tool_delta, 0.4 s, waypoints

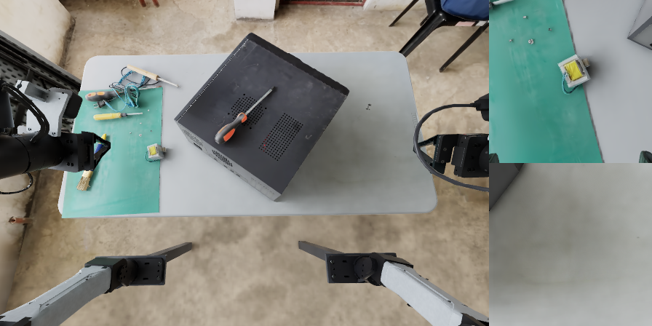R 387 402 139, -2 88 48, 100 1 3, 98. L -314 421 154, 8 89 45, 99 -1 -16, 64. Camera 711, 0 97 26, 100 0 0

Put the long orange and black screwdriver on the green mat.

L548647554482501533499
